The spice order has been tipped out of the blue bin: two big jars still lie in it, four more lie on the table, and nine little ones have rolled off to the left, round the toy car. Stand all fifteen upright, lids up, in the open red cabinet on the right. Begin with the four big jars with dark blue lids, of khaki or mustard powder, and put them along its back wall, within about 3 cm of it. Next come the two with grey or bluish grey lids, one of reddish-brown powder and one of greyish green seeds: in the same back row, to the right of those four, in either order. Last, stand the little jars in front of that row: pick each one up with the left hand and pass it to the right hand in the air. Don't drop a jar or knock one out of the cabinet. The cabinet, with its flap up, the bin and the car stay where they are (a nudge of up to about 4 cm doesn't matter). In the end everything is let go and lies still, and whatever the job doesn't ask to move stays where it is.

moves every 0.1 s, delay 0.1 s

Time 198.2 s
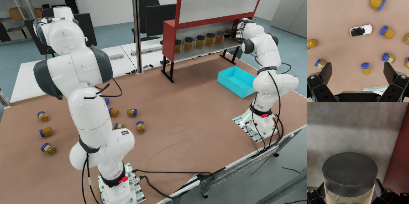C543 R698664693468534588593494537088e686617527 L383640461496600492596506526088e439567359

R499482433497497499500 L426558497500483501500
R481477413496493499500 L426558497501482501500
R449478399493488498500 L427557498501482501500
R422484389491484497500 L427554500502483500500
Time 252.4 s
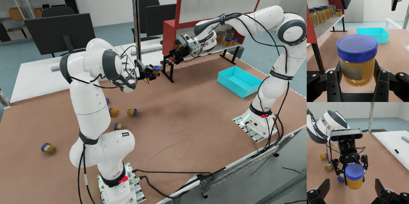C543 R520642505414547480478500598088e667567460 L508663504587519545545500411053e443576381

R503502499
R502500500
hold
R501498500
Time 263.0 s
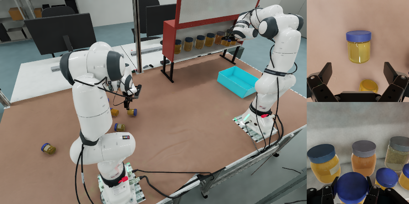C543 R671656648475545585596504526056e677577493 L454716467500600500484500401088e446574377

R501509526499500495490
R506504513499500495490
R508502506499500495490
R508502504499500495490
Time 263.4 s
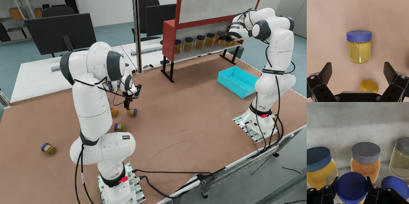C543 R669657654475545585596504526056e674581499 L454716468500600500484500401088e446574377

R508503503499500495490
R505504502499500496490
R502504502
R501504502
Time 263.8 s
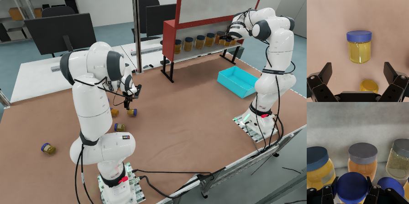C543 R671657654476547585597501526056e674581499 L454716468500600500484500401088e446574377

R500504502
R500502502
hold
hold
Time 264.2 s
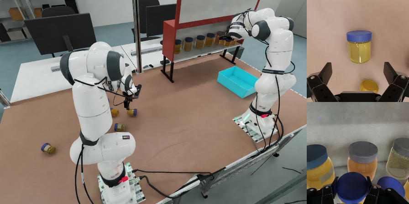C543 R671658655477547585596500526056e674582500 L454716468500600500484500401088e446574377

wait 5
R500505500 L500511500
R499510500 L500523500
R499515501 L500536499
R499518501 L500548498
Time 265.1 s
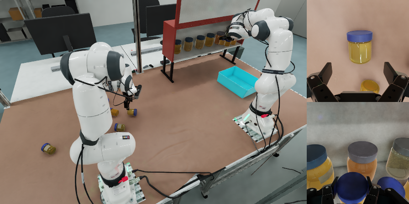C543 R671660655477548585597500526056e674582501 L454718468500600500483500401088e446575379

R499517502 L500548498
R499514502 L501543498
R499510503 L501530499
R499508503503499500490 L502518501
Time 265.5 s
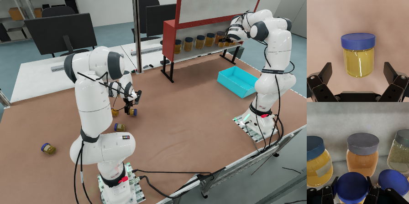C543 R671665654478549584597501526056e674583502 L454730467501600500484500401088e444579386

R499504503503499500490 L501508503
R499502503503499501490 L501503504
R499502503 L501502504
R499503503 L500502503
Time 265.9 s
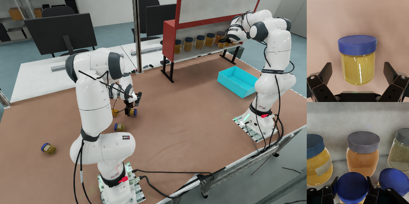C543 R671665654478549584597500526056e673584502 L454732467501600500484500401088e444581388

R500502503 L500503502
R500502503 L500503501
R500502502502500500514 L501503501500499501460
R501502501501500500514 L501502501500499500460
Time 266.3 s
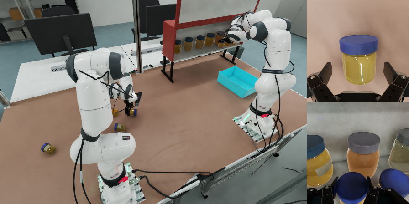C543 R671665655476547585596501526056e673584503 L454733467500600500484500401087e444581388

R502500496500500499514 L500501501500500500460
R503497490500500499510 L500500501500500500460
R505490478 L499498500500500500460
R508483466 L500497500500500500460
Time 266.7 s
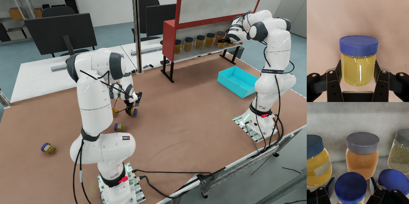C543 R672666655477547585597500526070e674583502 L454733468500600500485500401053e445581389

R493479446498496499518 L500487500500500500460
R478476429496492498518 L500477500500500500460
R454479416494487497518 L504458501501498497490
R436484408493482495505 L507441501501497494490
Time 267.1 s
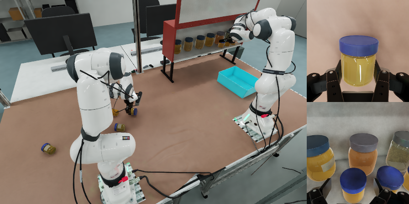C543 R669661645474548584595499530088e675578494 L454731469500600501485501401053e445580387

R425490406492479495500 L521426506504491484490
R423494406491478495500 L530419510506488476490
R426496408492478495500 L536420513507486470490
R429495410493478495500 L538426513508486468490
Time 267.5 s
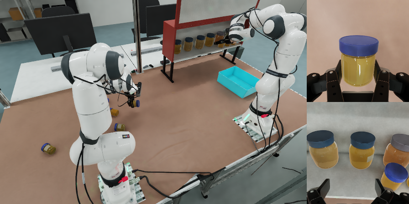C543 R649658626461554575588497548088e677571481 L462714474516598506498507400053e445575380

R430494412494478496500 L539434514508487466490
R430493412494478497500 L541439517509489465490
R431491413495477498500 L541443519509491464490
R432491413496477498500 L541445521510492464490
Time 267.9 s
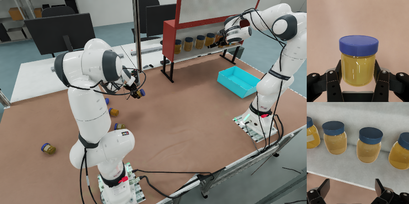C543 R623657603446559560573497568088e679566468 L475695481551584521520512403053e445571371

R433489413496477498500 L539447523511492463490
R435489414497477498500 L538448524512492463490
R435488414497477498500 L535452525513493462490
R437488415497477499500 L533455526513493462490
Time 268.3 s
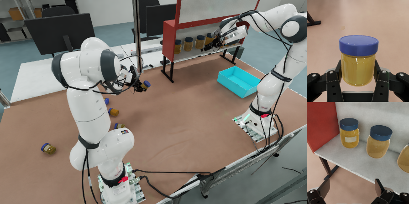C543 R600654582434560544555499584088e681565459 L487681487575558533534510406053e442572372

R438488416498477499500 L531459529513494461490
R440489417498477500500 L530462532512494461490
R441489418499477500500 L534462536512495463490
R441489418499477500500 L537460539511496466490
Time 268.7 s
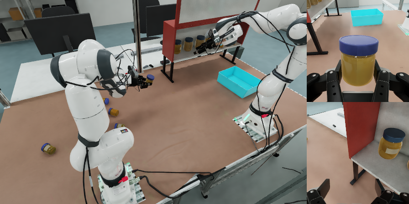C543 R580651564424559528536502593088e682564455 L495673492587529540541503409053e439574376

R442489419500477501500 L537463537510496475490
R441487421501477501500 L534465533508497483490
R440486424502477503500 L522471524507497490490
R439486426503477504500 L513476516506497494490
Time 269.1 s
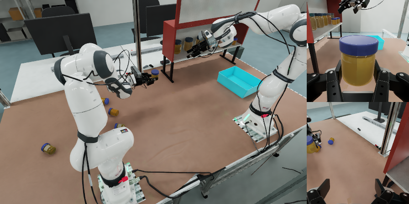C543 R558647538418556506510504599088e681564453 L507667501590505543543497410053e434581386

R436489429502478506500 L505480510506497497490
R432492432502480507500 L501483507505497498490
R432497439501483506500 L501485505505497498490
R432500446501485506500 L501485505505497498490
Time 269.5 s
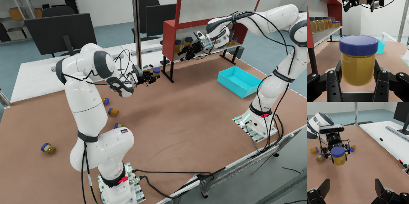C543 R541642519415551491490502600088e678565454 L508666502590503543543497410053e434582387

R440503459501489504500 L501487503505498498490
R448504470501493503500 L500490501503499499490
R466505484500497501500 L499493500
R481504493 L497496499
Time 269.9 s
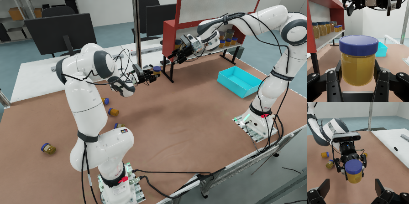C543 R523642506414547480478501597088e670566459 L509663504589500545545500411053e434582387

R492502497 L497497498
R498501498 L498499498
R500500497 L500500497
R500501496 L501501497
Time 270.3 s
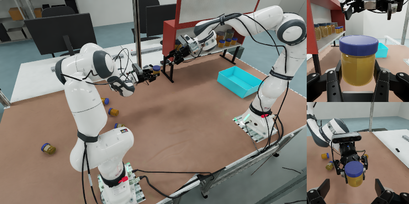C543 R520643506414547480478501597088e667567461 L508662504589500545545500411053e433581387

R501501495 L501501497
R501500496 L501501497
R502500498 L500502497
R503500499 L500502497
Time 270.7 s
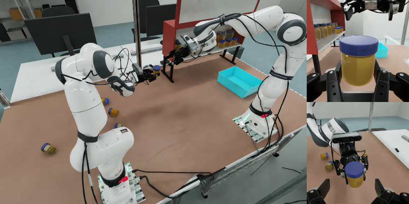C543 R520643505414547481478501598088e667567460 L508662504589500545545500411053e433581386

R503500500 L500501498
R503500500
R503500500
R503500500
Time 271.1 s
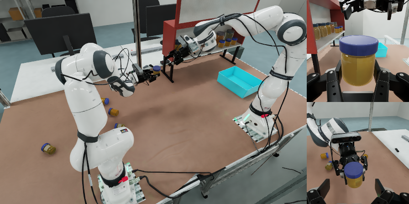C543 R520643505414547481478501598088e667567460 L508662503589500545545500411053e434581386

R503500500
R503500500
R503499500
R503499500
R502498500
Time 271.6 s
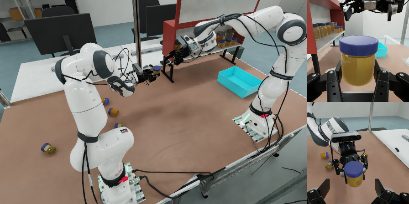C543 R520643505414547481478501598088e667567460 L508662503589500545545500411053e434581386

R501499500
hold
hold
hold
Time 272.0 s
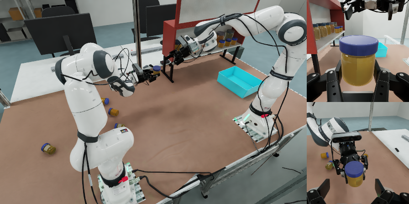C543 R521643505414547481479501598088e667567460 L508662503589500545545500411053e434581386

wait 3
R491509498502499500500
R482519496503500499500
R467528493504499499500
R453536489505499498500
R444532489505499499500
R440526492504499499500
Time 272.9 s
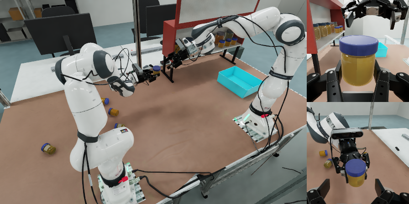C543 R515650502415550482478497598088e662569462 L508662503589500545545500411053e434581386

R447517496
R456510499
R468506502
R477504503
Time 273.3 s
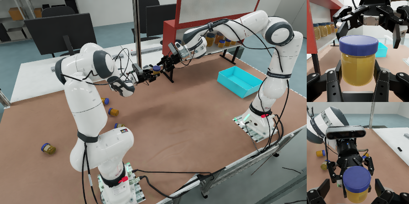C543 R504653500415550483478497598088e654572466 L508662503589500545545500411053e434581386

R484503502
R487504501
R488505501
R488505500
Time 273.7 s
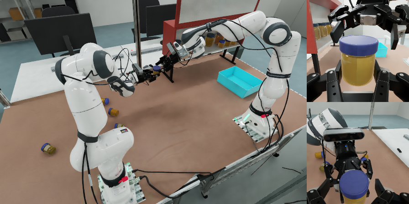C543 R503653500415549483479497598088e653573467 L508662503589500545545500411053e434581386

R490506500502499499460
R493505500501500499460
R497504501500500500460
R501501502500500500460
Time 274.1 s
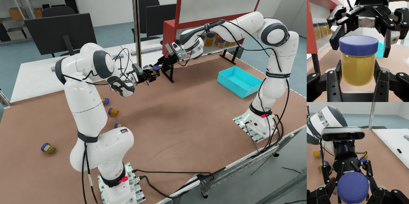C543 R501654500415550483478495597063e651574468 L508662503589500545545500411053e434581386

R503499500499500500460
R504499500500500500460
R504499500500500500460
R504499500
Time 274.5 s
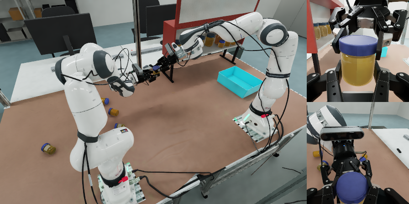C543 R500654501415550484478495597055e650575468 L508662503589500545545500411053e434581386

R504499500
R504499500
R504499500
R504499500
R504499500
R504499500
R504499500
R504499500
R504499500
R504499500
R504499500
R503500500
R502500500
L498501500
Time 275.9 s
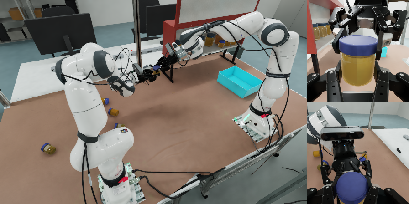C543 R501654501415550484478495598055e651574468 L509662503589500545545500411053e434581386

L498501500
L498501500
L498501500
L498501500
L498501500
L498501500
L498501500
L498501500500500500536
L498501500500500500536
L498501500500500500536
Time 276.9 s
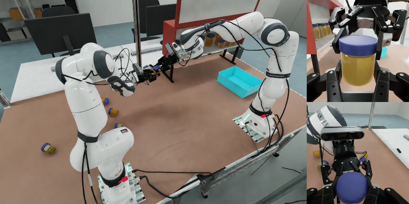C543 R501654501415550484478495597055e651574468 L509662503589500545545500411057e434581386

R499499499 L498501500500500500527
R496494497 L500501499500500500514
R495492496 L502501498
R495492496 L502501498
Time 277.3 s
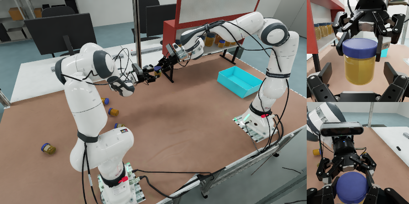C543 R502656501415551484479495598055e651574468 L508662504589500545545500411089e434581386

R495494497 L502501498
R495497498 L502501498
R496499500 L502501498
R497500500 L502501498
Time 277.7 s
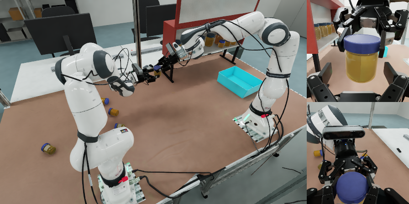C543 R502654500415550484478495597055e652574468 L508662504589500545545500411089e434581386

R497501501 L502501498
R498502501 L502501498
R508497504 L498501496
R518492506 L493501494
R536489516499502499490 L481501489
R555488523499504498490 L470500484
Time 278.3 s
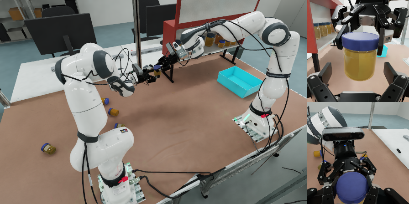C543 R503653502415550484478495597055e654573467 L507662503589500545545499411089e433581385

R574493537499510495490 L456505472500501506500
R587499545498515493490 L447510461499502512500
R593505549498520493490 L446519448497504522500
R594509551498522492490 L449526439495506530500
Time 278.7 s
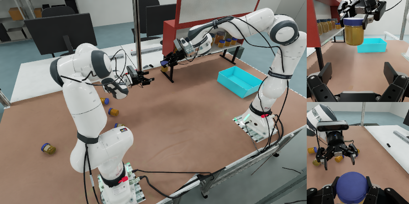C543 R521651516415553494490495599055e663569463 L494667496590508544544503410089e433577380

R593511552498524493490 L453531434494508536500
R591510553498525494490 L455534433494508539500
R589509554498525496490 L453536432495509540500
R588507555498525497490 L451539430495509540500
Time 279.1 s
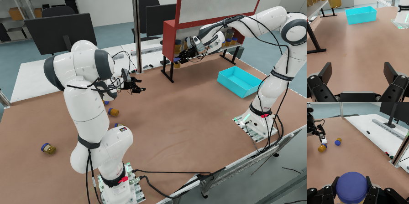C543 R543654532419557511510495599055e672566458 L482677480586538535533511406089e439571369

R587505556498525498490 L448540429495511539500
R586503556498526498490 L447540428495511538500
R585501556498526500490 L447535429495513538500
R584499555499525501490 L447531430494513537500
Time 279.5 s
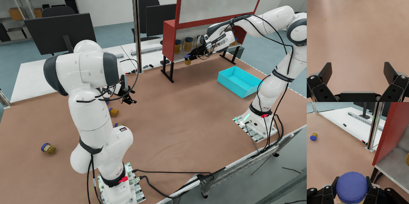C543 R570656553427559533537495593055e679565455 L466692457565574520513515402089e448566356

R583498555499525502490 L449527432493514537500
R584497556501524501490 L450524433492514536500
R584497556502523501490 L457531441492514533500
R584497555502522502490 L462538448492512529500
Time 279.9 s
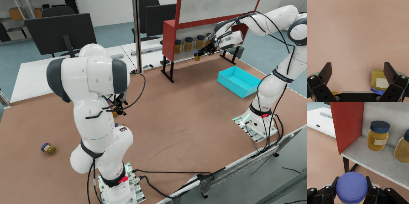C543 R594657571436558550560497580055e682564455 L451702437537593504493507400089e455565348

R583496555502522502490 L472542464495509520500
R583494557503522502490 L481542478497506513500
R583493558503523502490 L489530491499503506500
R582495559503522502490 L495519499499502502500
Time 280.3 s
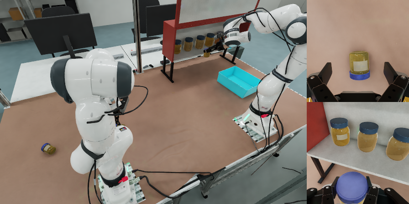C543 R618655587447555564576498565055e683565457 L445713427519598498485501401089e457565347

R582498561503522502490 L498510504
R582502563503522501490 L498504505
R579505567503521501490 L498501506
R576506571503521502490 L497501507
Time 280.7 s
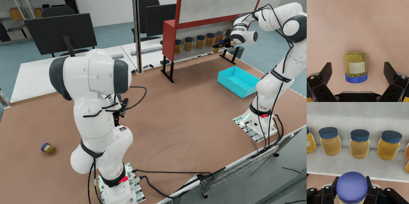C543 R643653603460550577589499546055e683565462 L445715426519598497485500401089e455565350

R555508581503517502490 L498501507
R535510590502513501490 L500501506
R509514590501507500490 L501501504
R491519587499504500490 L501501502
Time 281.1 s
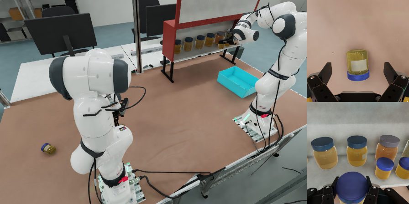C543 R657652622470546583594500534055e681568474 L444715427519598497484500401089e455565350

R485521573498503500490
R487520560498502499490
R494514539498502498490
R501508523498502498490
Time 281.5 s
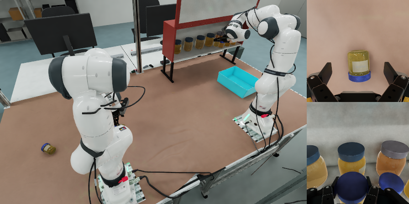C543 R651657641470545584594501533055e675576491 L444715428519598497484500401089e454565351

R506503511498502498490
R507500505498502498490
R507501502498502498490
R507502501
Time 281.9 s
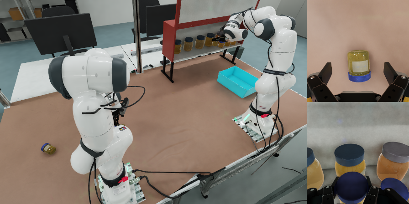C543 R651657645472546584595501532055e673578495 L444715428519598497484500401089e454565351

R505503501
R503503502
R502503502
R501503502
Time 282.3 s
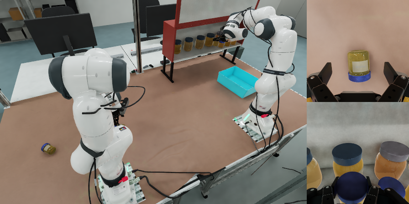C543 R652658645473547584595500531055e673578495 L444715428519598497484500401089e454565351

R500502501
hold
hold
hold
